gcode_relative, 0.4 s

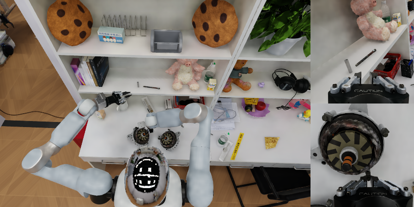R 503 46 74, 26 11 -96, 91 30 28, 10. L 594 172 394, 62 -71 -33, -78 -57 -26, 20. Camera -143 -26 1368, 57 2 -82, 5 -100 1

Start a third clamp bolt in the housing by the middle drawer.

T1 G91 G1 X0.0 Y0.0 Z0.0 A0.0 B0.0 C0.0 S0.0
T2 G91 G1 X34.4 Y1.4 Z7.8 A-5.5 B7.7 C4.9 S19.6
